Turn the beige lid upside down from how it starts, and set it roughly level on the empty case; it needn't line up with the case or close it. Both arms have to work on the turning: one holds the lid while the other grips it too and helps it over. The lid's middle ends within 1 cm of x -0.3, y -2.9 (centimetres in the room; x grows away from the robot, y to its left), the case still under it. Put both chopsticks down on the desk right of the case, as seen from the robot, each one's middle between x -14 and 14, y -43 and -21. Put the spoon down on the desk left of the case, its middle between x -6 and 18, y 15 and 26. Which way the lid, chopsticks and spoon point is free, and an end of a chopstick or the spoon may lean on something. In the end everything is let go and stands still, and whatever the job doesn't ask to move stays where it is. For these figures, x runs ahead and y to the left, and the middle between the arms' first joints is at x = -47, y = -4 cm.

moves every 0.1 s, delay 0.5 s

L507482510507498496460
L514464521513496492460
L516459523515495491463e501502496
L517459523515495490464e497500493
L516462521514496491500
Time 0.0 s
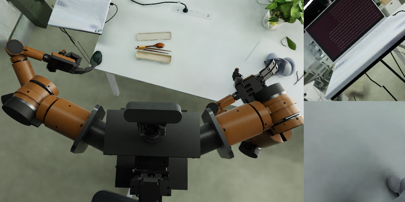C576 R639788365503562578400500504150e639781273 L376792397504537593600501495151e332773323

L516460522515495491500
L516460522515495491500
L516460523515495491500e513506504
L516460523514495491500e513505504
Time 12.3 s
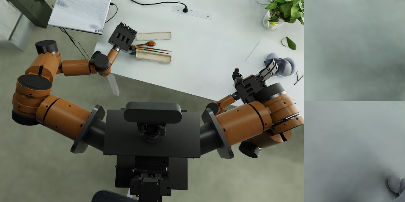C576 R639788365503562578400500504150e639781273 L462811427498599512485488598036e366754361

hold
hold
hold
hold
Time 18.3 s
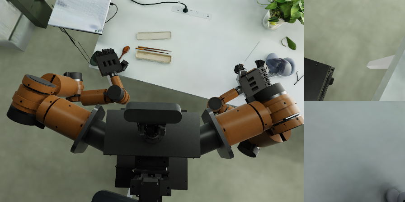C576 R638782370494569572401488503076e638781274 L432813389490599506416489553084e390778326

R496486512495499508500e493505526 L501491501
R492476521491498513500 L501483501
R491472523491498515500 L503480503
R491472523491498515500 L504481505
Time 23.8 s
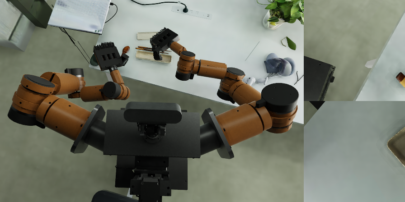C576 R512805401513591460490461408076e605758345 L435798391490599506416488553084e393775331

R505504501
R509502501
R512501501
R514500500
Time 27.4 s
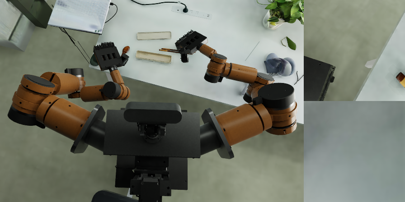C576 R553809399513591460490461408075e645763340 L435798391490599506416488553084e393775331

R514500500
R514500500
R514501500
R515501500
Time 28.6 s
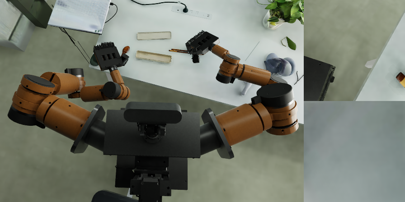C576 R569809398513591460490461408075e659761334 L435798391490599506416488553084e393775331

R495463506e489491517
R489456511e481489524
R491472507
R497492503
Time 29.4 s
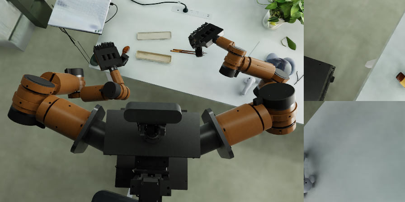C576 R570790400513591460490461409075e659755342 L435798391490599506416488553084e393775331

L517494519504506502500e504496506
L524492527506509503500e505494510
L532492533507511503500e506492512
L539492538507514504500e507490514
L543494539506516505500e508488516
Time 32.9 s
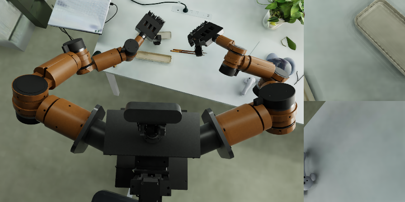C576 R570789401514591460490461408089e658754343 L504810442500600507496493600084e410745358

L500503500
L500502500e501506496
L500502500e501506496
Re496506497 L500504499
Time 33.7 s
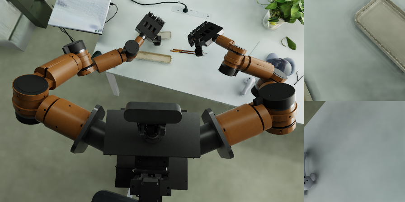C576 R570789401514591460490461408089e657756342 L504811442500600507497493600084e411747356

L500503500
L500503500
L500500500
L500500500
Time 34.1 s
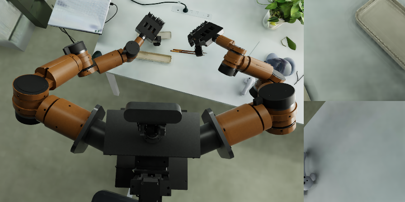C576 R570789401514591460490461408089e655757342 L503812441500600507496493600084e411748355

L500500500
L500499499
hold
L499500500500500499495
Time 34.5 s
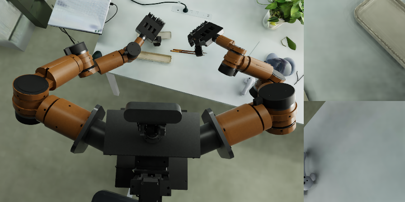C576 R570789401514591460490461408089e655757342 L504813441500600507497493600084e413748354

L499501500500500499495
L500502500500500500489
L500502500500500500495
L500502500500500500489
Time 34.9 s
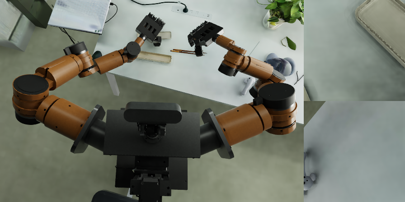C576 R570789401514591460490461408089e655757342 L504813441500600507497493600084e412748354

L500502500500500501489
L500501500500500500489
L500500500500500500489
L500500500500500500495
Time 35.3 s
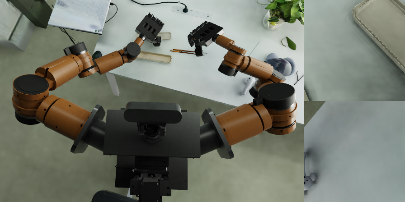C576 R570789401514591460490461408089e655757342 L504813441501600507496493600070e412748354

hold
L499497500
L500493500
L500485500
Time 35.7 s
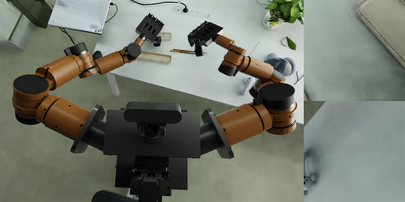C576 R570789401514591460490461408089e655757342 L504814441500600507497493600052e413748354

L500478500
L499471501
L499466501
L500480501
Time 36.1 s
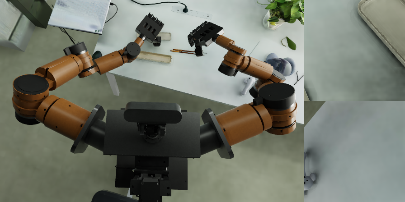C576 R570789401514591460490461408089e655757342 L504813441500600507497493600049e411748355

L501494501
hold
hold
hold
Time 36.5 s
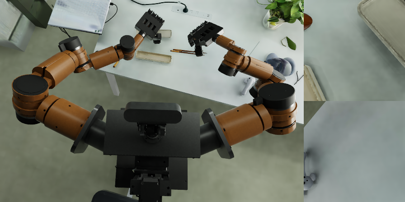C576 R570789401514591460490461408089e655757342 L504802441500600507497493600049e405745360

hold
L501497501499498499500e501499500
L504487503497494493500e505498500
L507475506494489486500e507497499
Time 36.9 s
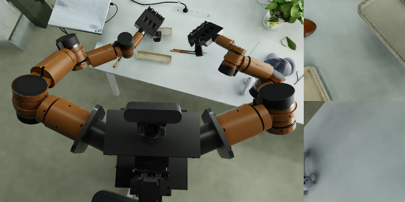C576 R570789401514591460490461408089e655757342 L504799441501600507496493600049e403743363

L508465508491484481500e511496498
L508458508488480475500e515495497
L505455507486477472500e516494496
L502456505484475471500e518492496
L499458502483475469500e518491495
L496463499483476470500e516492495
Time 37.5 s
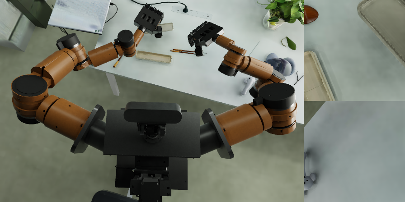C576 R570789401514591460490461408089e655757342 L505793443511599502486499599049e405742362

L494470496482477473500e517491495
L493475493482479476500e516491495
L493480491483481478500e513492496
L495486490486485482500e510493497
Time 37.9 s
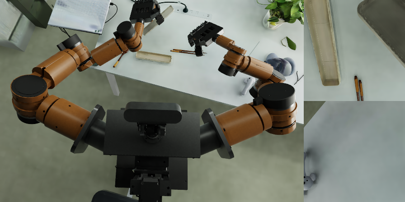C576 R570789401514591460490461408089e655757342 L507773446557582491457538582049e413739360

L496491492490489488500e508495497
L498495495495494494500e505497498
L500498498498498498500e502499499
hold
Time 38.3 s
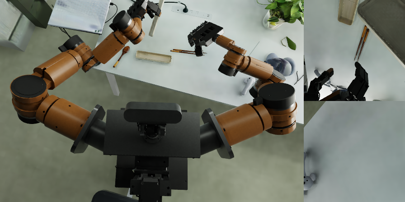C576 R570789401514591460490461408089e655757342 L504760444586551497457576549049e420735358

hold
hold
hold
R499500500e500500500
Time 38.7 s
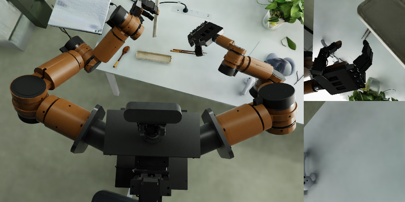C576 R570789401514591460490461408089e655757342 L502757441593537504463587532049e423733357

R497500500499502502500e499501500
R494501500498503504500e498502499
R491501499497504505500e497502500
R488501499495506506500e496502500
R485501500495507508500e495503500
R483500501495508510500e495504499
R482501501494509510500e494504499
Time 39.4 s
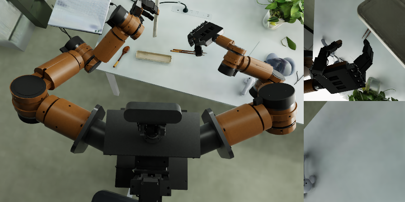C576 R569789401512591459490460409089e655757342 L502757441593537504463587532049e423733357

R479500501493510511500e492504500
R477498502492511513500e492505499
R476497503492511514500e492505498
R476497504492511514500e492505498
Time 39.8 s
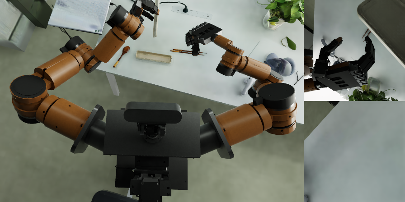C576 R564789401498588453486454413089e654758341 L502757441593537504463587532049e423733357

R476496506491512515500e491505498
R476495507491513515500e490506498
R476494507492513515500e490506497
R477493508492512516500e491506497
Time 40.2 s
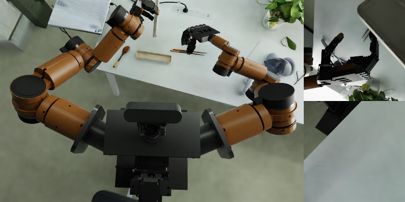C576 R553789402470579446483440422089e650761341 L502757441593537504463587532049e423733357

R478492509491512517500e491506497
R479492510491512517500e490505497
R481491511492512516500e490505497
R483491511492512516500e490505497
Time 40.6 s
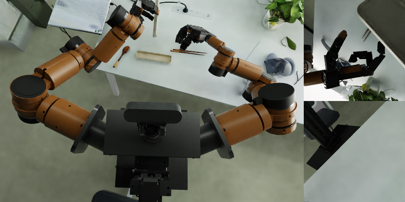C576 R542786405442561446485427434089e646763340 L502757441593537504463587532049e423733357

R484491511492512516500e490505496
R487492510493510515500e491505496
R489492510493510515500e492505496
R490493510493510515500e491504496
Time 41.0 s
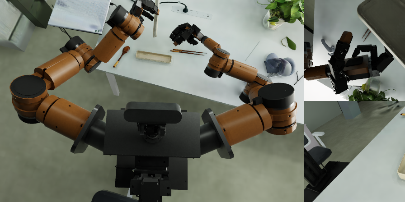C576 R533782410418535454495416446089e642765339 L502757441593537504463587532049e423733357

R491493509493509514500e491504497
R494494509494508513500e492503497
R495494508495508512500e493503497
R496496507495507511500e493503497
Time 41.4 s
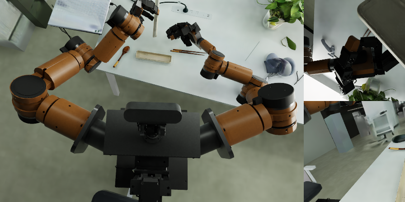C576 R527777416406507467509411456089e638767338 L502757441593537504463587532049e423733357

R496496506495506510500e493503497
R498497505496505508500e494502498
R498498504497504507500e496502498
R499499503497503506500e496501499
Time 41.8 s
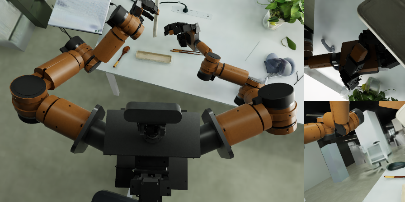C576 R524774420403485480522410461089e635769337 L502757441593537504463587532049e423733357

R499499502498502504500e497501499
Re498500500
Re499500500
hold
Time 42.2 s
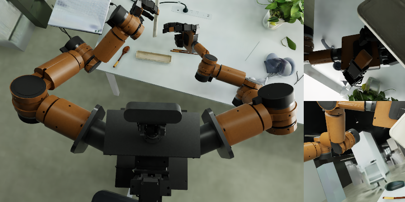C576 R523772423406468492533412465089e632770335 L502757441593537504463587532049e423733357

hold
hold
hold
R482493499500501500500e483498504
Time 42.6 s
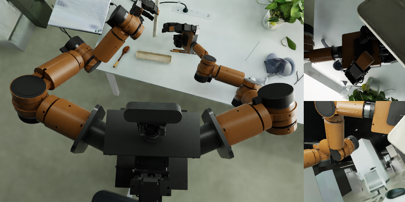C576 R522772424407463495536413466089e630770335 L502757441593537504463587532049e423733357

R450480495e454491511
R444476491e451488511
R472486494e477493505
R493496498
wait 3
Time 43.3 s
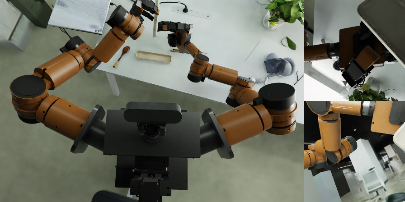C576 R513768424407463497535413466089e622769337 L502757441593537504463587532049e423733357

R500500500500500500495
R499500500500500500495
R499499500500500500489
R499499500500500500495
R499500500500500500489
R499500500500500500489e503496506
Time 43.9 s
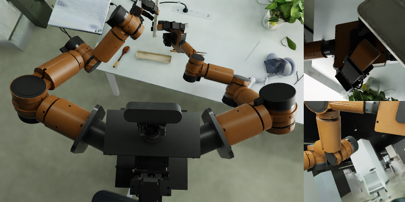C576 R505765423407463496536413465089e615767339 L502757441593537504463587532049e423733357

R499499499500500500489e504496506
R500499500500499500495
R501498500502499495491 L499497499502499495500
R502496501504499490495 L498494498504498490500
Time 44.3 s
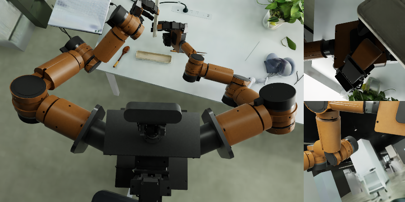C576 R505765423407463496536413465071e615767339 L502757441593537504463587532049e423733357

R502494501505497488500 L496496498505498487500
R503494501506497486500 L496497499506498486500
R504493501507498485495 L497498499506497485500
R504493501507497485495 L497498498506497485500
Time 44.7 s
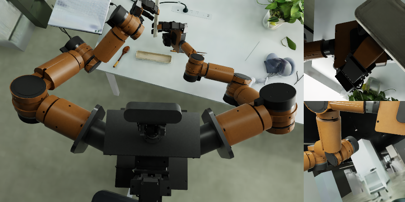C576 R505765422407463496536413466057e616766341 L502757441593537504464587532049e423733357

R505493502507497484500 L497498497507498485500e480522495
R505492502507497484500 L497498498507498484500e481520495
R504491502507497485500 L497498499506497485500
R504491502507497484500 L498499498506497484500
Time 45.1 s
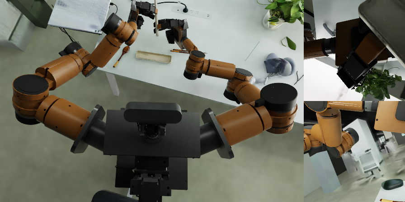C576 R506763423402482491520410461054e616761345 L501753441598518510480590538049e417744356

R504491502507498485500e489491504 L499498497506498485500
R503490502507498486500e488494501 L499498498506498486500
R502491501505498488500 L499498498505498488500
R502490501505498490500 L499498498504498490500e496504497
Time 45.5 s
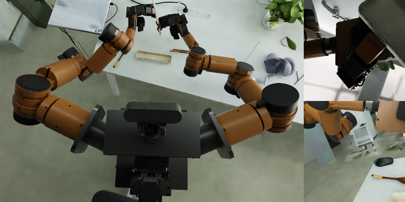C576 R508761423402512485497413451049e615754352 L500751440598487515504588547049e409755352

R501493501503499495500 L500499499502499495500e496500502
R500497501e497502498
R499500500e497504497
hold
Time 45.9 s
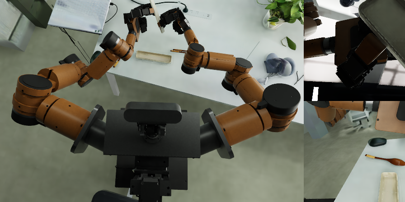C576 R510758424408536484478421443049e611750354 L499748440591463517523580555049e406761347

hold
L500501500500500500540
L500501500500500500540
L500500500500500500513
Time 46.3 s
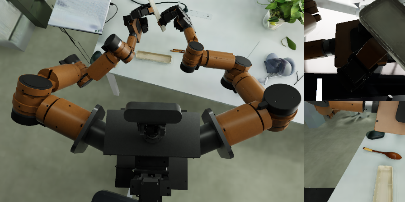C576 R511756424411543484474424441049e610747355 L499748439588456517527577557048e406762346

hold
hold
hold
hold
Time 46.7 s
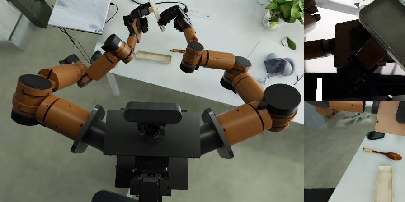C576 R511756424411543484474424441049e609748355 L499748439588456517527577557075e406762346

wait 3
L491500501500498500500e495502501
L468501504500493500500e485505503
L444502505500488501500e473508505
L429502501500485501500e466508505
L429501496500485500500e465507504
L440500492500487500500e470505503
L462500493501492500500e481502502
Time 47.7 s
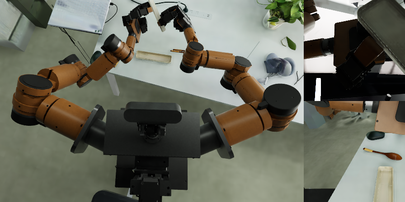C576 R511756424411543484474424441049e609748355 L495748440588456520525577558088e403763347

L487501498e492501501
L498501500
hold
hold
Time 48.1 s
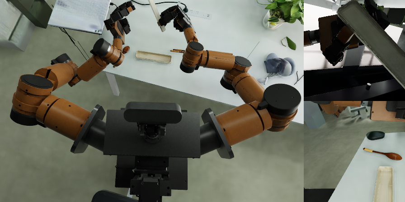C576 R511756424411543484474424441049e609748355 L466748441581457539512578562088e391766349

hold
R500506497502498496500e501500500
R500522490509493485500e503503498
R500542482517487473500e506507496
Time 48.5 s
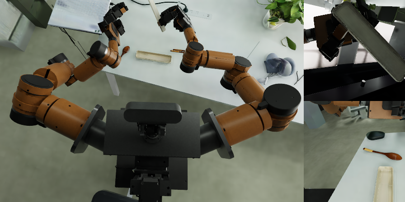C576 R511756424411543484474424441049e609748355 L460749440580456542509577563088e387767350

R502560474521481465500e508510494
R507573467523478460500e510512493
R512575464523477460500e509512492
R514571463521477462500e508512492
R515557469516482470500e506510493
R510534480509489483500e504506496
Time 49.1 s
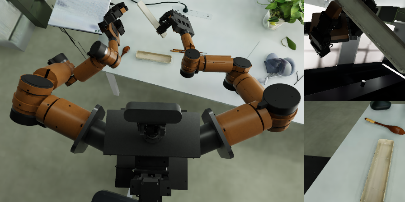C576 R510769418432571482464446424049e611750354 L460749440580456542509577563088e387767350

R504513492503496494500e502502498
R501502499
hold
hold
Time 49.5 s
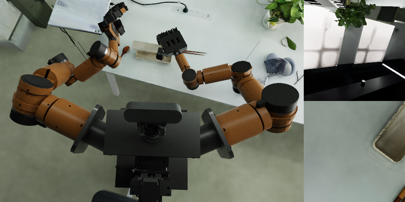C576 R515799403489599496476493403049e615755351 L460749440580456542509577563088e387767350

hold
R500501501
R501502501
R501502501
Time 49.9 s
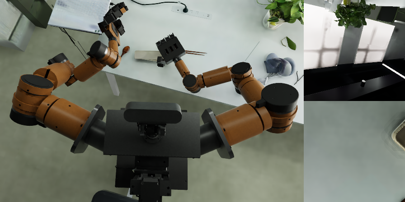C576 R516805399500600500482500402049e615756350 L460749440580456542509577563088e387767350

R501502501
R501502501e502506495
R501503501e502507494
R500503500
R500502500
R500502500
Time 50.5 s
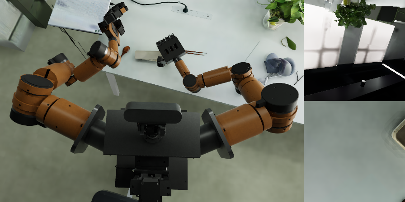C576 R517805400499600500482500402049e616756350 L460749440580456542509577563088e387767350

R500502500
R500502500
R500503500
R500503500
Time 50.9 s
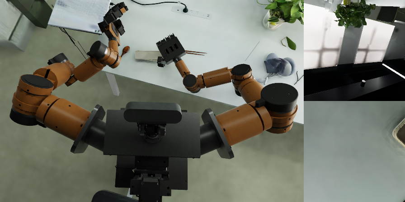C576 R517806400500600500482500402049e616758348 L460749440580456542509577563088e387767350

R500502500e501505495
R500502500e501506495
R500503499
R500503500
